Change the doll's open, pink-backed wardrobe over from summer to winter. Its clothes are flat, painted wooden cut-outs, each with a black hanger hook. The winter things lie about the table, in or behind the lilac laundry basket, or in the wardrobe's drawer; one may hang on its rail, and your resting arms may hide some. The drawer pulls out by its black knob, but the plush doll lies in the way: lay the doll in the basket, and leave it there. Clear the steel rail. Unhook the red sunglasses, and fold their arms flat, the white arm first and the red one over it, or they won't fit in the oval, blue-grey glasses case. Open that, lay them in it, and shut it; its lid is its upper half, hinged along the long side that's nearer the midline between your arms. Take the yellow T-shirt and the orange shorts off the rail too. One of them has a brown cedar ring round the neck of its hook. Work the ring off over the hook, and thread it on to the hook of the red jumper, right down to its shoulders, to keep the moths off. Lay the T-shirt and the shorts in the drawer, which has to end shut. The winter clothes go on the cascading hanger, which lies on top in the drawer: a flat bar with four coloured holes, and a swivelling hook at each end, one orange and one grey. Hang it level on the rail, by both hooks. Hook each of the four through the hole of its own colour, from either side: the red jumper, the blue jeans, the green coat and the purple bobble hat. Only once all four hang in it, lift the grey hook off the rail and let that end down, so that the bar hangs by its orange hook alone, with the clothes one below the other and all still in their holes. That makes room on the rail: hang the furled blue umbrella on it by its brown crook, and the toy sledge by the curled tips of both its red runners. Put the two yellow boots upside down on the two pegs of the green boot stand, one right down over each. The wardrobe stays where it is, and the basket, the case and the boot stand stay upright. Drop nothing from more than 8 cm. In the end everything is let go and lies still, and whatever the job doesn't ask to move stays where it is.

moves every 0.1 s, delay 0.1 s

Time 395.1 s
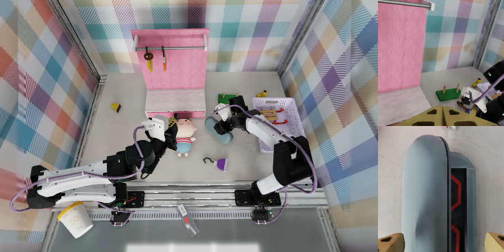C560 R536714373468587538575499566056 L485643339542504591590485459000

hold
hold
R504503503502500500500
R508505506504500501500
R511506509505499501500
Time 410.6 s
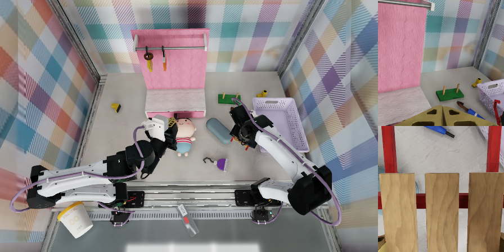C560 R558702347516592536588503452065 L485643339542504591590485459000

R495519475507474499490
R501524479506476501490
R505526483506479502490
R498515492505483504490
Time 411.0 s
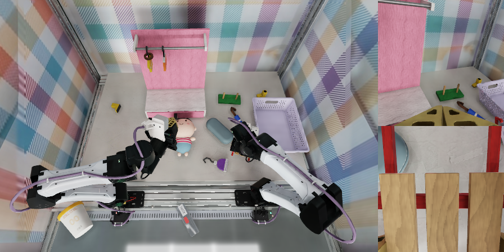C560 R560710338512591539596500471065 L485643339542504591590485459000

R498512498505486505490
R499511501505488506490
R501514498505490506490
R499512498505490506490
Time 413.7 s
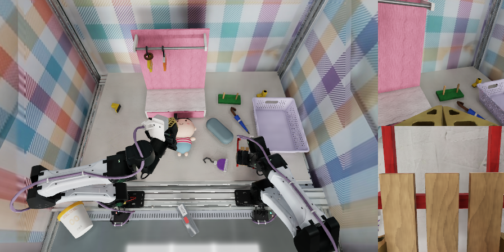C560 R565722333498590544599506491065 L485643339542504591590485459000

R502497494494500497490
R504493486488500494490
R505499484486500494490
R505503484486500494490
R506510487491501495490
R505512490494501496490
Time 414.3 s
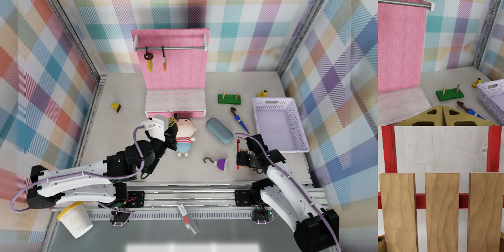C560 R565723330501594533600502491065 L485643339542504591590485459000

R504512493496501497490
R504513494497501497490
R503511498498501497490
R502509499
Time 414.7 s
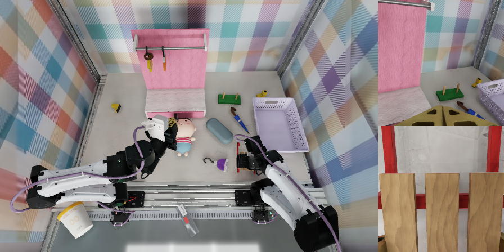C560 R566727328502595530600500491065 L485643339542504591590485459000

R502509500
R503509500
R503508500
R503505500
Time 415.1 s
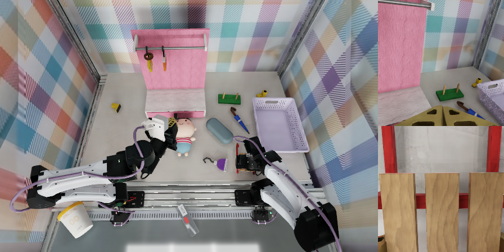C560 R566729328502596529600500492065 L485643339542504591590485459000

R503503500
R503501499
R504502498
R504502498
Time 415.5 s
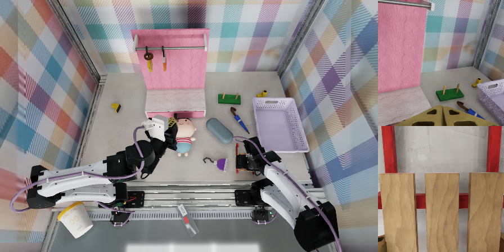C560 R566730328502595530600500492065 L485643339542504591590485459000

R504502498
R504502498
R504501498
R504502497
R504501497
R504501498
R503501497
R503501498
R503501497
R504501497
R504501498
R504501498
R504501498
R504501498
R504501498
R503501498
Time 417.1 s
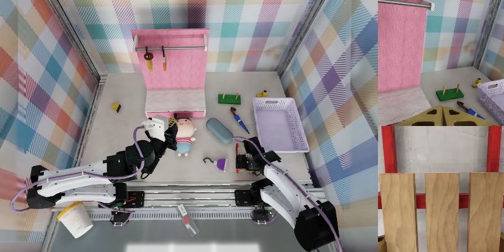C560 R566730328503595530600499492065 L485643339542504591590485459000

R502501498
R501501498
R501500498
R501500498
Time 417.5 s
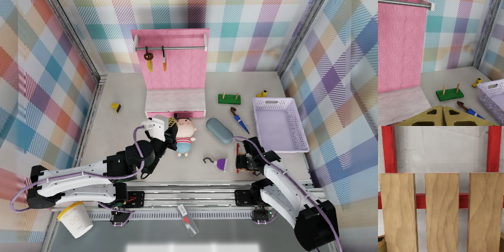C560 R566730328504595530600499491065 L485643339542504591590485459000

R501500498499500500516 L485501504498499504500
R501500498499500500516 L471502508496498508500
R500500498499500500514 L458502512494497511500
R500500497 L466499508495499508500
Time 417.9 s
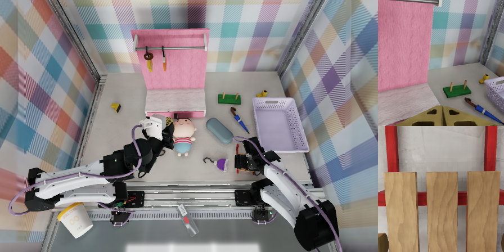C560 R566730328504595530600499491080 L477644342538509592592490463000

R500501497 L468502506493501510500
R501500498 L468508506492502513500
R501501497 L462510509491501515500
R500500498 L470507504493502511500
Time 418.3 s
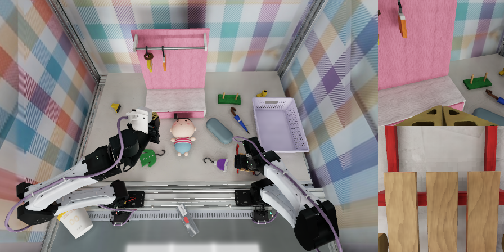C560 R566730328504595530600499491080 L466644346533516593594495467000

R500500497 L472507502493503512500
R500500497 L472508504492504512500
R501500498 L464507508492503513500
R501501497 L473503503494504510500
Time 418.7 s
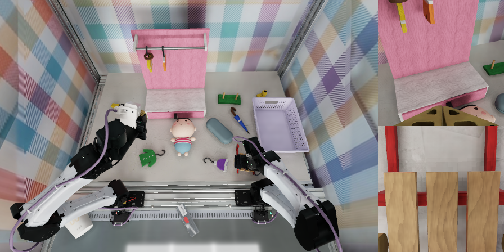C560 R566730328504595530600499491080 L454646350526526593596502472000

R500500498 L478504500495507508500
R500500497 L478505501495508507500
R500500497 L469505506495506507500
R501500498 L480500502497508505500
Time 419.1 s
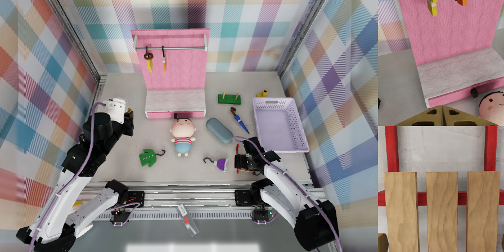C560 R566730328504595530600499491080 L440649353519535592597507477000

R501501498 L486499502499511503500
R500500498 L485500503499511502500
R500500497 L475502508499508501500
R500500497 L485502507499509501500
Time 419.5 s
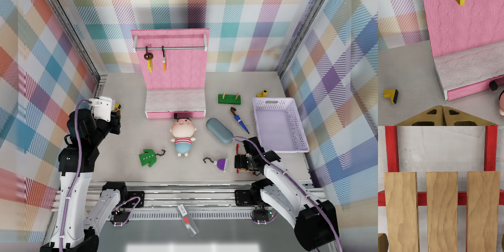C560 R566730328504595530600499491080 L428651355516539591597509479000

R501500498 L488504509499511499500
R501501497 L485503510500510498500
R500500497 L476504511500507498500
R500500497 L482502510501507498500
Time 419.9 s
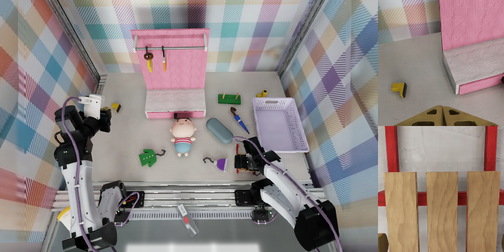C560 R566730328504595530600499491080 L418655358516542589598506479000

R500501497 L488500509502508499500
R501500498 L490497509503508499500
R501501497 L489494508504507500500
R500500497 L489493508504506500500
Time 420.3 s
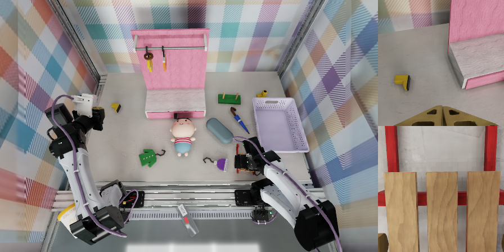C560 R566730328504595530600499491080 L410660361519546587598501478000

R500500497 L492491507505505500500
R501501497 L494490506505505501500
R501501498 L495489506505505501500
R500501497 L494490507505504501500
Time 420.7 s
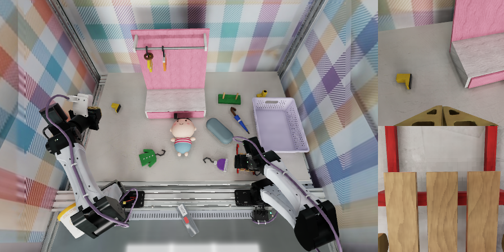C560 R566730328504595530600499491080 L406661363520546586597499477000

R500500497 L494490507505504501500
R500500498 L494490507504503501500
R501500498 L495490506504503502500
R501500498 L497489505505503502500
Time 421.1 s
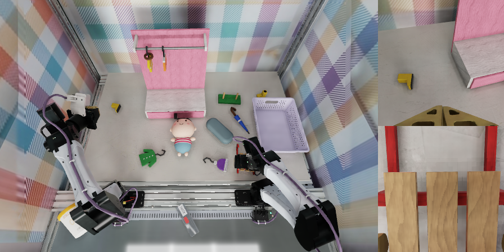C560 R566730328504595530600499491080 L404662364521546586597498478000

R500501497 L499489504505504502500
R500500497 L500489503505504502500
R500500497 L501489503504504502500
R501500498 L500490503504503502500
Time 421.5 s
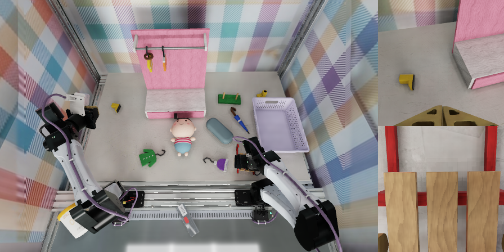C560 R566730328504595530600499491080 L404661364521546586597499477000

R501501497 L500490503504503501500
R500500497 L500490503504503501500
R500500497 L500490503504503501500
R500501497 L500490503504503501500
R500500498 L500490503504503501500
R501501497 L500491503504503501500
R501500498 L501491503503503501500
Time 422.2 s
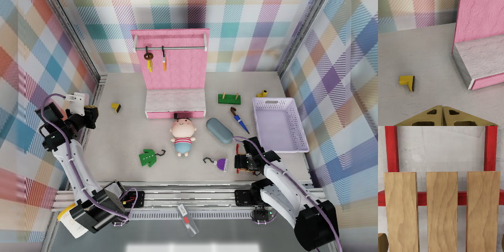C560 R566730328504595530600499491080 L404661364522545587597499476000

R501500498 L501494502502502501500
R500500497 L501495502
R500500497 L501497501
R500500498 L501497501
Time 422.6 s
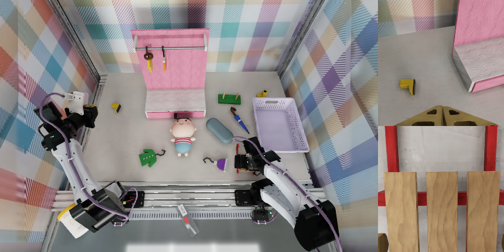C560 R566730328504595530600499491080 L404659364522544587597500475000

R501501498 L501498501
R500500497 L501498501
R500500497 L501497501
R500500498 L501497501
R501500498 L501497501
R501500498 L501497501
R500500498 L501498501
R500500497 L501498501
R500500497
R500500498
R500501497
R501500498
R501500497
R500500498
R500500497
R500500498
R501500498
R501500498
R500500498
R500500497
R500500497
R501500498
R500501497
R500500498
R500500497
R501500498
R501500498
R500500497
R500500497
R500500497
R501500498
R501501497
R500500497
R500500498
R500501497
R501500498
R500500498
R500500498
R500500498
R501500498
R501500498
R500500498
R500500497
R500500497
R500500498
R500500498
R500500498
R501500498
R501500498
R500500498
R500500497
R500500497
R500500498
R501501498
R500500498
R500500498
R500500497
R501500498
R501500498
R500500498
R500500498
R500500497
R501500498
R500500498
R500500498
R500500498
R501500498
R500500498
R500500497
R500500498
R501500498
R501500498
R500500498
R500500497
R500500497
R500500498
R500500498
R501500498
R501500498
R500500498
R500500497
R500500497
R501500498
R500501497
R500500498
R500500498
R500500498
R500500498
R501500498
R500500498
R500500498
R500500498
R501500498
R501500498
R500500498
R500500497
R500500498
R500500498
R500500498
R500500498
R501500498
R501500498
R500500498
R500500498
R500500498
R500500498
R500500498
R500500498
R500500498
R501500498
R501500498
R500500498
R500500497
R500500498
R501500498
R500500498
R500500498
R500500498
R500500498
R500500498
R501500498
R501500498
R500500498
R500500497
R500500498
R500500498
R500500498
R501500498
R501500498
R500500498
R500500498
R500500498
R500500498
R500500498
R500500498
R500500498
R500500498
R501500498
R500500498
R500500498
R500500498
R501500498
R501500498
R500500498
R500500498
R500500498
R500500498
R500500498
R501500498
R501500498
R500500498
R500500498
R500500498
R500500498
R500500498
R501500498
R501500498
R500500498
R500500498
R500500498
R500500498
R500500498
R501500498
R501500498
R500500498
R500500498
R500500498
R500500498
R500500498
R501500498
R501500498
R500500498
R500500498
R500500498
R501500498
R500500498
R500500498
R500500498
R501500498
R501500498
R500500498
R500500498
R500500498
R500500498
R500500498
R500500498
R501500498
R501500498
R500500498
R500500498
R500500497
R500490495
R500481492
R492469492
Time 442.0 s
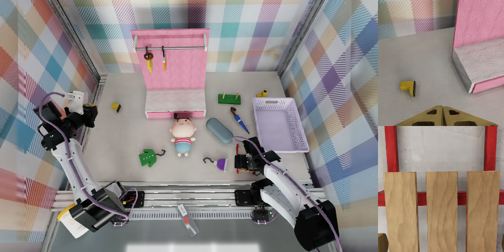C560 R566730328504595529600498491080 L404659365523543587597500475000

R484459494500499501500
R481457495
R477466498499502502500
R473475501498503502500
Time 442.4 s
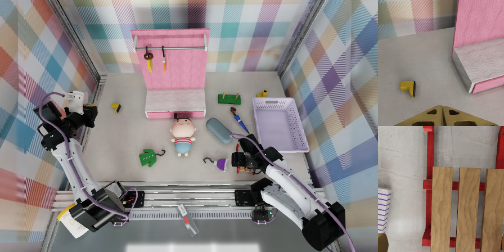C560 R560718328500595532600502495080 L404659365523543587597500475000

R468481505497503502500
R475484506499504502500
R472482510501504503500
R469481512502503504500
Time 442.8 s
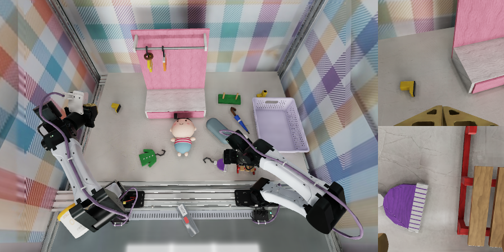C560 R549714329499596528600502496080 L404659365523543587597500475000

R461478515502502505500
R469481512502502504500
R467482513503502505514
R463482515504501506514
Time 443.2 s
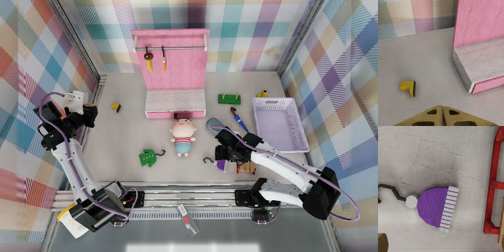C560 R539710331497596527600504496086 L404659365523543587597500475000

R456481518505500507508
R463483516505500507500
R462483516505500508500
R459483517505500508500
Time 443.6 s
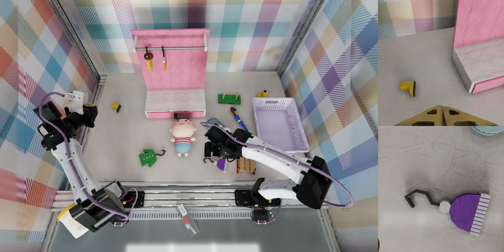C560 R530707334493596528600508498092 L404659365523543587597500475000

R452482519505499509500
R459484517505499508500
R459483516505499508500
R457482515504498508500
